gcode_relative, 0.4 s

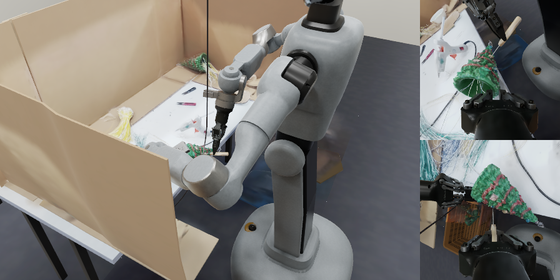R 275 127 80, -1 43 -90, 15 -89 -43, 12. L 356 204 30, 7 -68 -73, -82 38 -43, 15. Camera -197 1020 995, 37 -67 -64, -88 -48 0

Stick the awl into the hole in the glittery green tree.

T1 G91 G1 X2.8 Y1.2 Z-0.3 A0.0 B0.0 C0.0 S0.0
T2 G91 G1 X0.0 Y0.0 Z0.0 A0.0 B0.0 C0.0 S0.0
